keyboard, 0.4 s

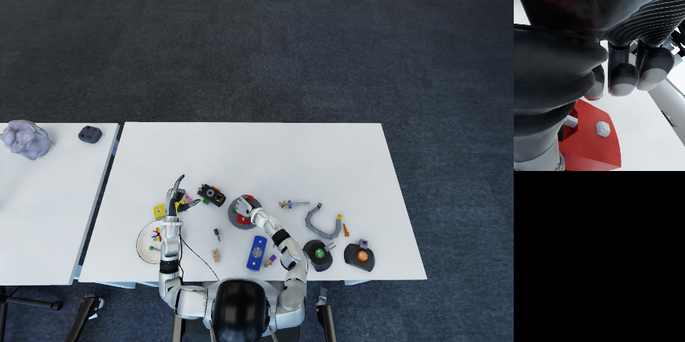R -24 1073 404, 5 97 24, -95 -3 32, 54, tips -36 61 134, -35 130 131, -32 75 77, -47 78 73, -57 81 60. L -216 843 376, 85 -3 52, -46 -52 72, 85, tips 4 49 135, 0 152 125, 14 81 76, 29 84 75, 42 84 66. Camera 1121, 2 88 48, 100 -2 0

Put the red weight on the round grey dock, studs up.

R> d1 f6 x44
